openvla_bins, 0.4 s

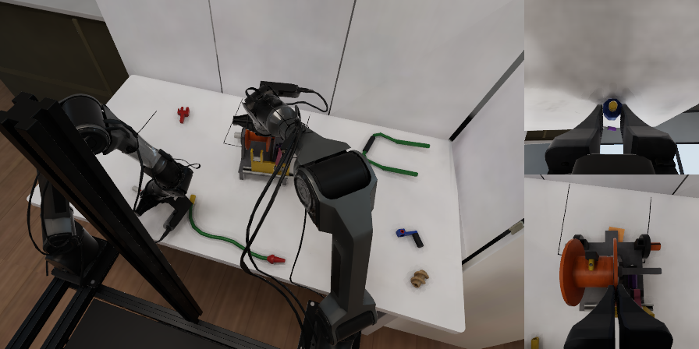R 16 -117 845, 7 10 99, 99 12 -9, 3. L -325 58 915, -59 20 78, -46 71 -53, 20. Camera 799, 0 -57 -82

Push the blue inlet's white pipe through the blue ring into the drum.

128 128 128 128 128 128 0 129 121 119 129 128 129 0
